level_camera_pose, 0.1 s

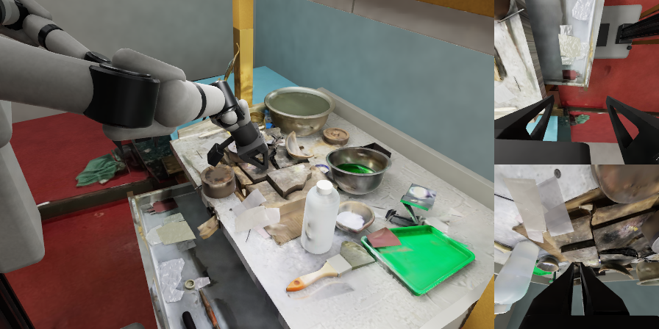R 42 525 756, 45 89 6, -13 0 99, 10. L -301 550 876, 1 100 -1, -89 0 -46, 89. Camera 839, 0 57 82, 100 0 0
R510631439545589506487500599010 L425637469501600499411500454089

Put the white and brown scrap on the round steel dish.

R506627448548588508486499599004 L425637469501600499411500454090
